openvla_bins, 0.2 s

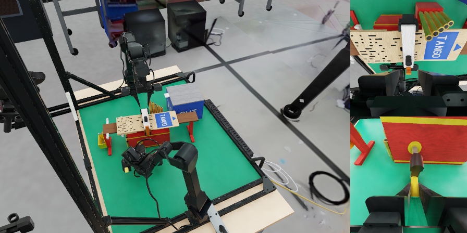R -163 211 1239, -13 -5 99, 98 -16 12, 15. L -148 -57 1183, 10 94 31, 98 -14 13, 34. Camera 1052, 0 -70 -71

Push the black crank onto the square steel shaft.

127 129 127 128 128 127 0 128 128 128 128 128 128 110
